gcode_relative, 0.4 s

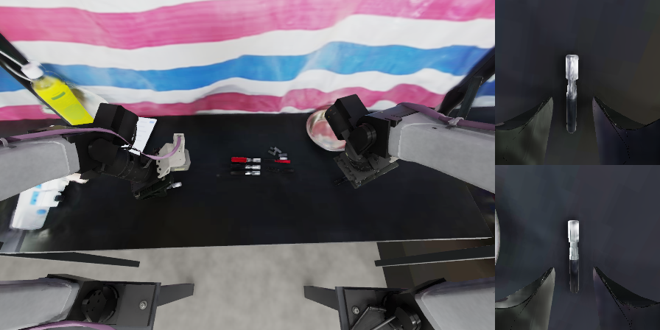R 300 -260 38, 24 -46 -85, -90 -43 -2, 39. L 265 229 21, 13 -43 -89, -96 -30 0, 40. Camera 57 -2 551, 46 2 -89, 2 -100 -1

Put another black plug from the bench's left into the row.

T1 G91 G1 X-8.2 Y-7.7 Z4.3 A-0.7 B1.4 C19.8 S38.2
T2 G91 G1 X0.0 Y0.0 Z0.0 A0.0 B0.0 C0.0 S40.4
